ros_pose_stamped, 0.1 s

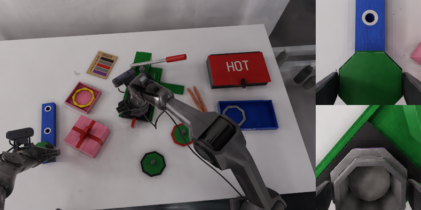R 386 48 45, 21 12 -97, 48 -88 0, 81. L 228 365 64, 42 4 -91, 10 -99 0, 69. Camera -3 0 860, 42 -3 -91, -7 -100 0
right_pose: {position: {x: 0.3857, y: 0.0483, z: 0.0446}, orientation: {x: -0.962, y: -0.247, z: -0.115, w: 0.030}}
right_gripper: {position: 0.0812}
left_pose: {position: {x: 0.2280, y: 0.3648, z: 0.0642}, orientation: {x: -0.975, y: -0.051, z: -0.214, w: 0.009}}
left_gripper: {position: 0.0685}

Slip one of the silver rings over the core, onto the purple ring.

right_pose: {position: {x: 0.3854, y: 0.0486, z: 0.0446}, orientation: {x: -0.962, y: -0.247, z: -0.114, w: 0.031}}
right_gripper: {position: 0.0925}
left_pose: {position: {x: 0.2278, y: 0.3649, z: 0.0642}, orientation: {x: -0.975, y: -0.052, z: -0.214, w: 0.008}}
left_gripper: {position: 0.0560}
